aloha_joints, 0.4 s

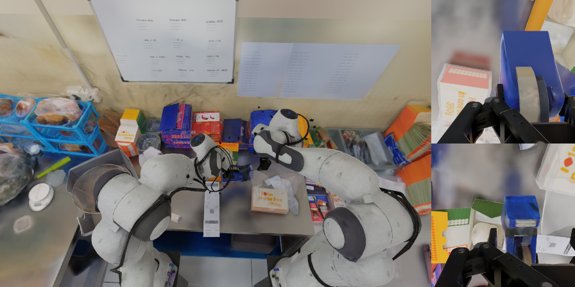R joints 47 -11 -32 -137 9 127 -91, 449 -148 232, -4 22 -97, -99 -16 0, 86. L joints -75 2 40 -140 -47 153 84, 430 -25 159, 7 -43 -90, 98 17 -1, 58. Camera -141 23 1230, 57 3 -82, 4 -100 -1
[-1.308, 0.032, 0.705, -2.450, -0.813, 2.669, 1.464, 0.65, 0.812, -0.201, -0.554, -2.386, 0.149, 2.224, -1.582, 0.97]

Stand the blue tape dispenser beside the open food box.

[-1.294, -0.060, 0.699, -2.587, -0.721, 2.884, 1.156, 0.19, 0.763, -0.252, -0.575, -2.327, 0.069, 2.108, -1.597, 0.97]
